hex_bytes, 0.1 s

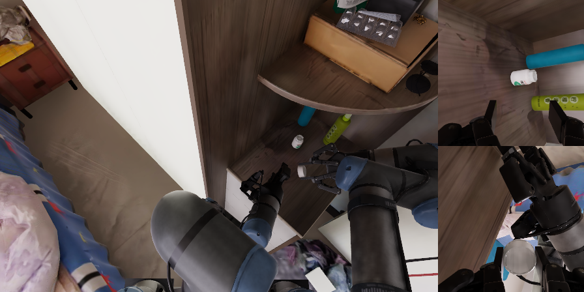R 238 682 276, -83 54 13, 10 36 -93, 34. L 214 865 351, 38 45 80, 45 -85 27, 56. Camera 985, 0 89 46, 100 0 0

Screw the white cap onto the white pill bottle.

79E80C70F7B38BC60CFF077F8928B78EC8FA92A5BC
